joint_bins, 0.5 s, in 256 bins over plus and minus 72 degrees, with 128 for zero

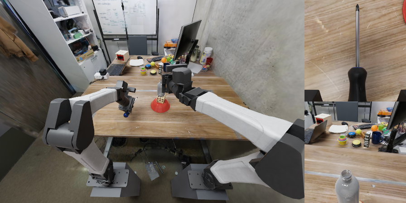R joints 32 83 69 -3 21 6, 414 -63 267, 95 16 -28, 17 -98 1, 60. L joints -6 97 69 -35 4 8, 364 207 79, 43 -11 -89, -26 -96 -1, 30. Camera -58 22 632, 69 2 -73, 2 -100 -1

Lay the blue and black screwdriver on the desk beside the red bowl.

123 117 120 126 129 128 204 113 131 130 119 147 166 51
